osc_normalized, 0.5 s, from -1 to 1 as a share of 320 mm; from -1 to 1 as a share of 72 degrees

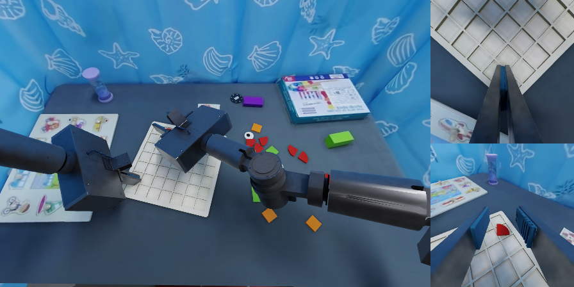R 491 173 61, 59 68 -44, 76 -65 0, 38. L 354 237 19, 17 -28 -94, -87 -50 -1, 0. Camera 199 48 468, 50 -1 -87, 1 -100 1

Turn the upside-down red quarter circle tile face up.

[-0.070, 0.009, -0.021, 0.026, 0.036, 0.013, -0.01, 0.000, 0.000, 0.000, 0.000, 0.000, 0.000, 1.00]
